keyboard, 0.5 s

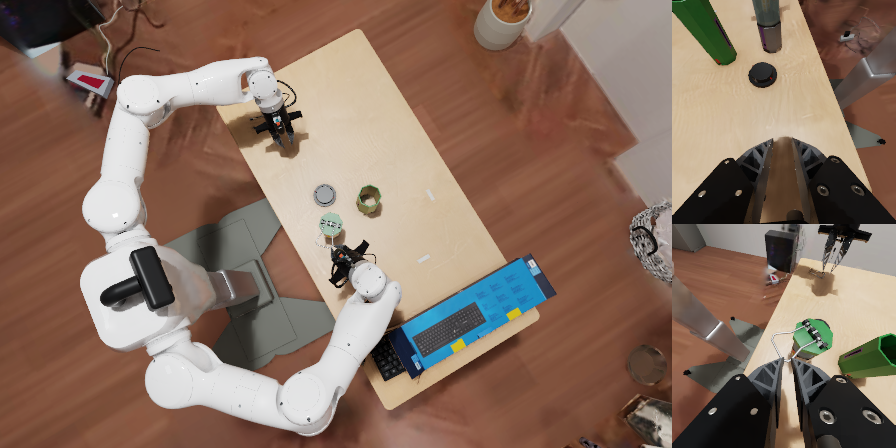R 1 1235 93, -45 77 46, 66 -6 75, 11. L -156 1308 445, 21 86 -47, -93 3 -36, 21. Camera 1407, 0 99 14, 100 0 0

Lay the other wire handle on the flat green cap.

R> d9 f1 s5 i6 e11 j6 x1 L> a32 f13 w62 i10 e3 j4 x1
